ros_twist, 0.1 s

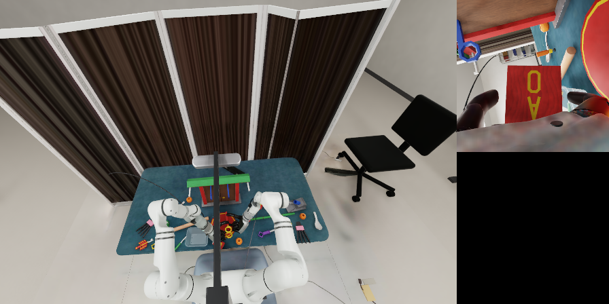R 357 -14 136, 44 88 -15, -28 -2 -96, 80, tips -1 83 130, -8 151 138, -14 82 80, -29 82 69, -48 84 66. L 311 -7 151, 53 -83 -16, -30 -1 -95, 65, tips -2 85 123, 12 141 140, 14 82 76, 29 81 63, 47 85 58. Camera -106 -20 1255, 69 -2 -73, -7 -100 -4

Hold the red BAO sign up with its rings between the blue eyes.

right_twist: {linear: {x: -0.001, y: 0.004, z: 0.001}, angular: {x: 0.00, y: 0.00, z: 0.00}}
right_gripper: {position: 0.086}
right_thumb: {thumb_x: 0.000, thumb_y: 0.000, thumb_z: 0.000}
right_index: {index_x: 0.000, index_y: 0.000, index_z: 0.000}
right_middle: {middle_x: 0.000, middle_y: 0.000, middle_z: 0.000}
right_ring: {ring_x: 0.000, ring_y: 0.000, ring_z: 0.000}
right_little: {little_x: 0.000, little_y: 0.000, little_z: 0.000}
left_twist: {linear: {x: 0.000, y: 0.000, z: 0.000}, angular: {x: 0.00, y: 0.00, z: 0.00}}
left_gripper: {position: 0.020}
left_thumb: {thumb_x: 0.000, thumb_y: 0.000, thumb_z: 0.000}
left_index: {index_x: 0.000, index_y: 0.000, index_z: 0.000}
left_middle: {middle_x: 0.000, middle_y: 0.000, middle_z: 0.000}
left_ring: {ring_x: 0.000, ring_y: 0.000, ring_z: 0.000}
left_little: {little_x: 0.000, little_y: 0.000, little_z: 0.000}
